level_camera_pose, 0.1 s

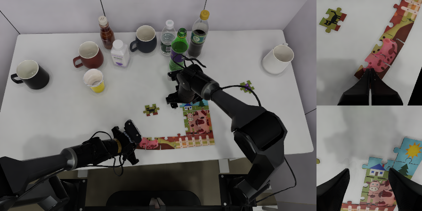R 114 814 317, 3 100 0, 96 -3 27, 67. L -67 834 166, 45 85 28, 55 -1 -84, 0. Camera 848, 2 94 35, 100 -2 0
R528704329503600500596497527067 L483708291545585528555499416000

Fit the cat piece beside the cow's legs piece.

R524702329502600501588498547066 L481711290542587526556498417000
